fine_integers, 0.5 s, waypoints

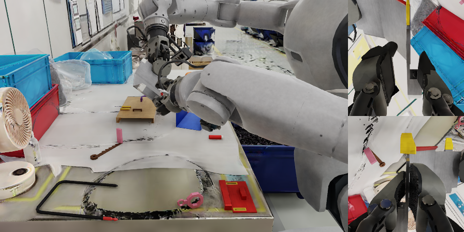R 472 -81 176, -7 63 -78, -58 61 55, 3. L 468 94 165, 43 -84 -33, 51 53 -68, 20. Camera 447 791 400, -2 -93 -38, -100 2 0
47180,-8069,17630,-8950,26932,9871,310,46838,9412,16533,3163,21023,-12302,1968

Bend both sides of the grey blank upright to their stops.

47231,-8095,17678,-8953,26910,9895,0,47000,9251,16472,3193,21062,-12242,0
